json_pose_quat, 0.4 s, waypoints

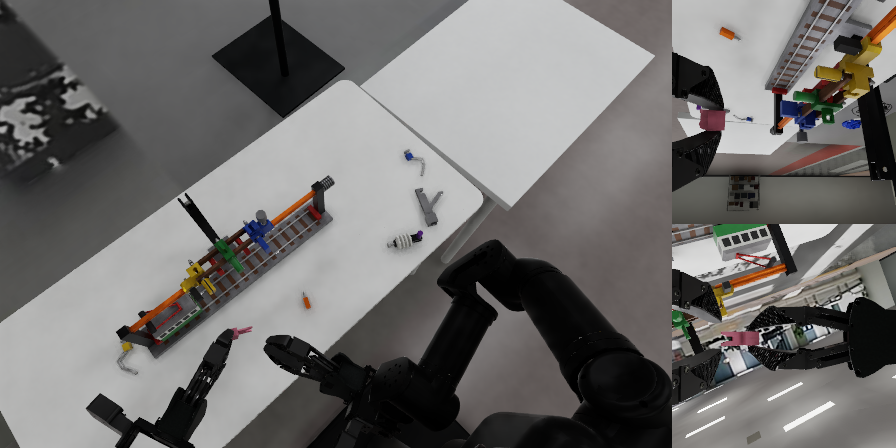R 393 31 238, 92 37 12, 4 -40 92, 26. L 454 81 261, 40 -85 -35, 3 -37 93, 17. Camera 242 6 1053, 28 -27 -92, -69 -72 0
{"right": {"position": [0.393, 0.031, 0.238], "rotation": [0.289, 0.472, 0.466, 0.690], "gripper": 0.026}, "left": {"position": [0.454, 0.081, 0.261], "rotation": [0.547, 0.812, 0.127, 0.159], "gripper": 0.017}}

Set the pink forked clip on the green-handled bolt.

{"right": {"position": [0.398, -0.073, 0.247], "rotation": [0.141, 0.634, 0.421, 0.633], "gripper": 0.027}, "left": {"position": [0.513, 0.053, 0.269], "rotation": [0.362, 0.908, 0.024, 0.210], "gripper": 0.000}}
